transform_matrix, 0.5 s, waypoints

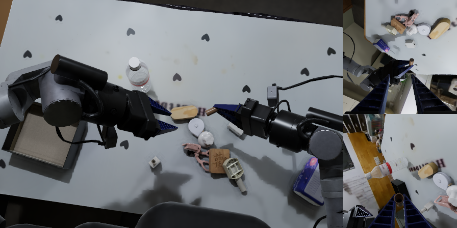R 374 -74 161, 31 84 -44, -34 -33 -88, 16. L 302 44 255, 0 -71 -71, 77 45 -45, 44. Camera 179 21 1018, 18 3 -98, 16 -99 0
right matrix: 0.885 -0.343 0.315 0.374 -0.428 -0.335 0.839 -0.074 -0.183 -0.878 -0.443 0.161; gripper: 0.016
left matrix: -0.642 0.766 0.001 0.302 0.541 0.454 -0.708 0.044 -0.543 -0.454 -0.706 0.255; gripper: 0.044

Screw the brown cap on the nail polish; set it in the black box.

right matrix: 0.527 -0.839 0.138 0.336 -0.352 -0.068 0.934 -0.039 -0.774 -0.540 -0.331 0.184; gripper: 0.000
left matrix: -0.643 0.766 0.000 0.302 0.541 0.454 -0.708 0.044 -0.542 -0.455 -0.706 0.255
